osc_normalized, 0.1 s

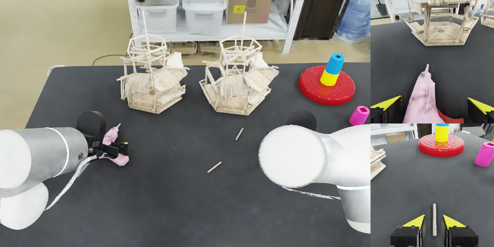R 610 -239 28, 63 -33 -70, -47 -88 0, 21. L 627 265 17, 66 -25 -71, -35 -94 0, 85. Camera 94 41 690, 67 2 -74, 0 -100 -2

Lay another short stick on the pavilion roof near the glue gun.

[-0.002, 0.001, -0.013, 0.000, 0.000, 0.000, 0.61, 0.000, 0.000, 0.000, 0.000, 0.000, 0.000, -1.00]
